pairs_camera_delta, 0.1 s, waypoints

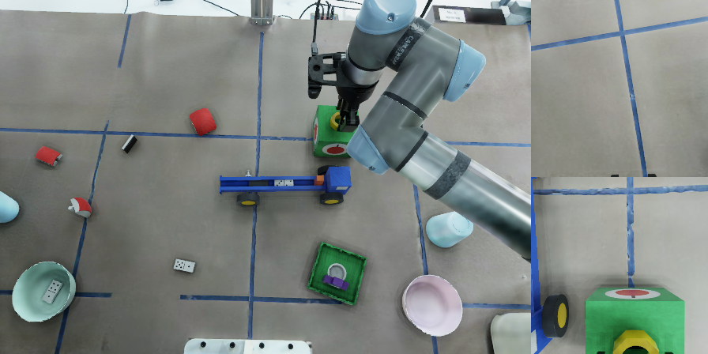R 174 -135 785, -1 35 94, 4 -94 35, 52. L -846 -29 620, -4 38 92, 99 17 -3, 26. Camera 807, 1 -35 -94

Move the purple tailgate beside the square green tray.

R: position x=+1 y=+7 z=-67 rotation rx=+0.2 ry=-0.1 rz=+0.2 grip=-23 | L: grip=-1
